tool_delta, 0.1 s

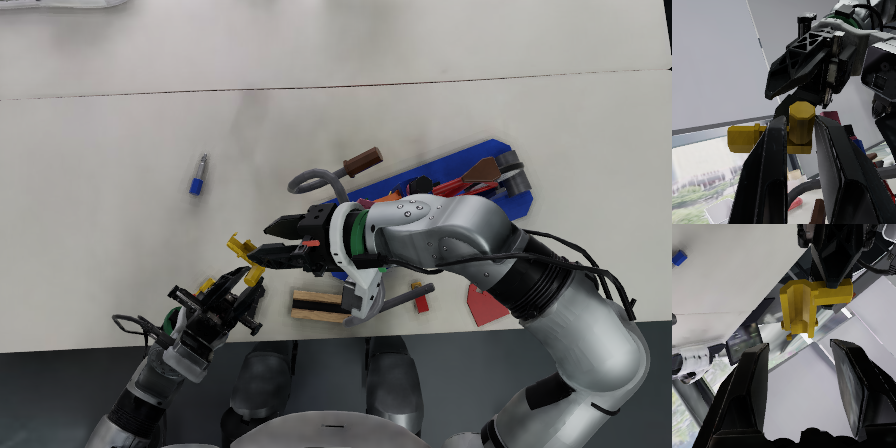R -81 586 67, -86 51 1, -35 -58 -73, 33. L -100 608 31, 64 -59 49, 75 32 -59, 12. Camera 862, -1 99 15, 100 1 0

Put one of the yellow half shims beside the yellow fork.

R494499499500499497501 L500500500500500500488
